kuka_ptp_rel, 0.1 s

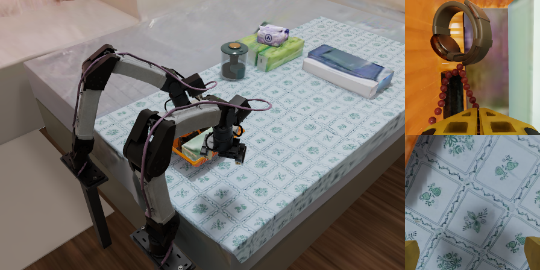R joints 5 85 69 -60 -8 -26, 300 -179 138, 23 16 -96, 54 -84 -1, 79. L joints -21 109 77 -38 1 -25, 396 70 61, 31 -14 -94, 3 -99 15, 1. Camera -325 -769 943, 52 57 -64, 74 -67 0

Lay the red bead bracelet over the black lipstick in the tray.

R: GRIP(80.1)
L: PTP_REL {A1 -0.01, A2 0.12, A3 0.19, A4 -0.25, A5 -0.10, A6 0.02}
L: GRIP(0.0)
